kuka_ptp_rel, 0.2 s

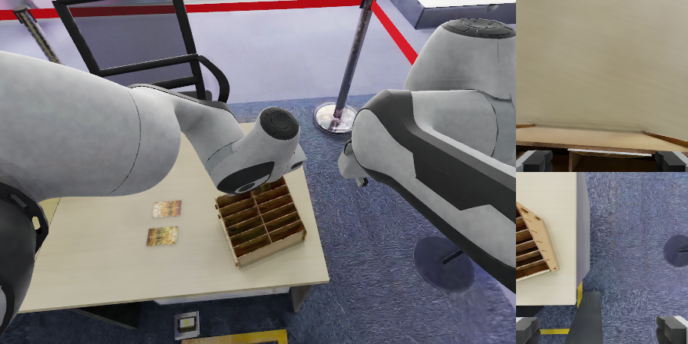R joints -3 -39 -5 -154 -4 115 40, 331 -301 311, 0 -2 -100, 0 -100 2, 78. L joints -8 13 -29 -130 35 145 -40, 455 -70 153, 24 10 -97, 36 -93 0, 68. Camera 57 -37 739, 59 -4 -81, -9 -100 -1

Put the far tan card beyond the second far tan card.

L: PTP_REL {A1 -0.21, A2 0.06, A3 0.26, A4 0.00, A5 -0.04, A6 0.10, A7 0.06}
L: GRIP(67.7)
